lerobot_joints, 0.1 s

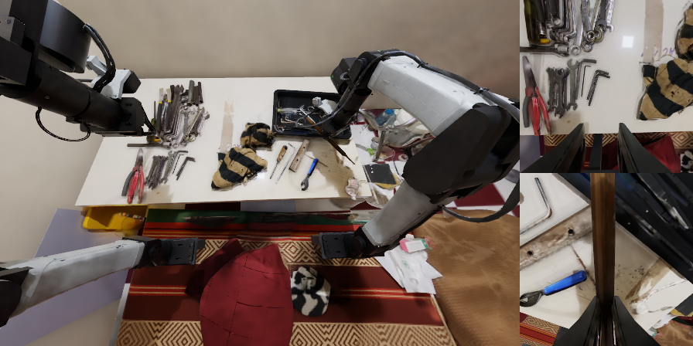R joints 8 116 102 -77 0 -24, 377 -267 112, -3 -1 -100, 53 -85 -1, 12. L joints -10 84 97 -83 -3 -9, 296 277 264, 33 0 -94, -1 -100 0, 30. Camera 55 4 562, 37 -3 -93, -3 -100 1
{"right_j1.pos": 8.1, "right_j2.pos": 115.9, "right_j3.pos": 101.7, "right_j4.pos": -77.3, "right_j5.pos": 0.1, "right_j6.pos": -24.0, "right_grip.pos": 13, "left_j1.pos": -10.2, "left_j2.pos": 84.3, "left_j3.pos": 96.5, "left_j4.pos": -83.2, "left_j5.pos": -3.3, "left_j6.pos": -9.2, "left_grip.pos": 30}

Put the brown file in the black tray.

{"right_j1.pos": 9.2, "right_j2.pos": 126.5, "right_j3.pos": 120.6, "right_j4.pos": -82.6, "right_j5.pos": 0.7, "right_j6.pos": -52.4, "right_grip.pos": 0, "left_j1.pos": -10.2, "left_j2.pos": 84.3, "left_j3.pos": 96.5, "left_j4.pos": -83.2, "left_j5.pos": -3.3, "left_j6.pos": -9.2, "left_grip.pos": 31}
